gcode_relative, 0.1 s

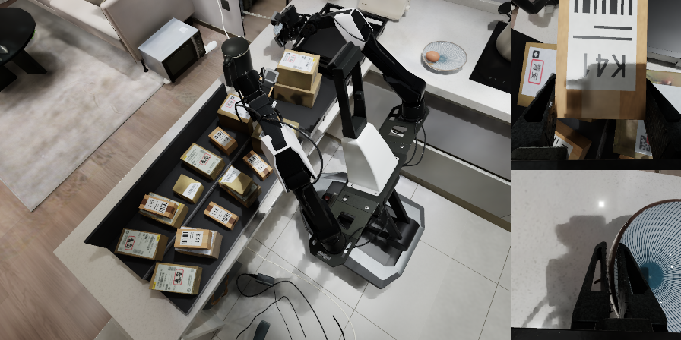R 644 -315 92, 79 -16 -59, -4 -98 22, 7. L 407 123 236, 49 -54 -68, -87 -31 -38, 56. Camera -2 564 929, 33 -28 -90, -79 -60 -11

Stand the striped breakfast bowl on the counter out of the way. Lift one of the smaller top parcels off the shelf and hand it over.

T1 G91 G1 X2.3 Y0.8 Z-11.2 A0.0 B0.0 C0.0 S0.0
T2 G91 G1 X-4.7 Y-17.3 Z3.2 A0.5 B-1.4 C-4.0 S15.3
